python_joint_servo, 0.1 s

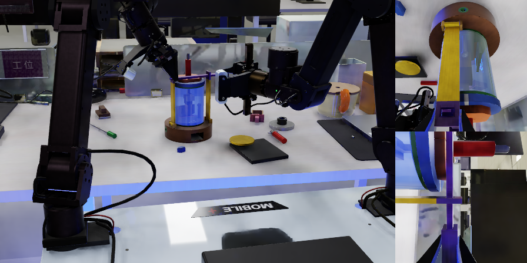R joints 29 101 36 67 -2 -91, 411 -69 153, 85 52 0, 0 1 100, 13. L joints -24 112 110 -67 23 -126, 390 62 162, 9 -49 -86, 99 17 1, 20. Camera -726 238 437, 92 -19 -35, -20 -98 1
right.servo_j([0.501, 1.761, 0.631, 1.173, -0.032, -1.593])
right.gripper.move(0.013)
left.servo_j([-0.411, 1.946, 1.911, -1.163, 0.398, -2.205])
left.gripper.move(0.020)

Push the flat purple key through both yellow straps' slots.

right.servo_j([0.504, 1.761, 0.631, 1.173, -0.026, -1.593])
right.gripper.move(0.000)
left.gripper.move(0.018)
